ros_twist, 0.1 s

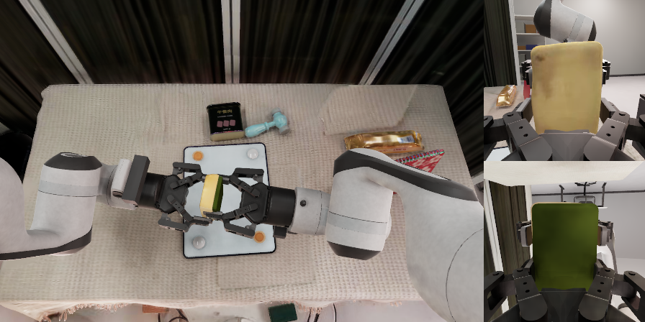R 448 115 205, 1 100 -1, -100 1 0, 59. L 449 121 169, 0 -100 -1, -100 0 0, 77. Camera 260 47 847, 39 4 -92, 15 -99 3

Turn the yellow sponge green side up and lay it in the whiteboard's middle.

right_twist: {linear: {x: 0.001, y: -0.005, z: -0.003}, angular: {x: 0.00, y: 0.00, z: 0.00}}
right_gripper: {position: 0.020}
left_twist: {linear: {x: -0.002, y: 0.074, z: -0.003}, angular: {x: 0.00, y: 0.00, z: 0.00}}
left_gripper: {position: 0.085}
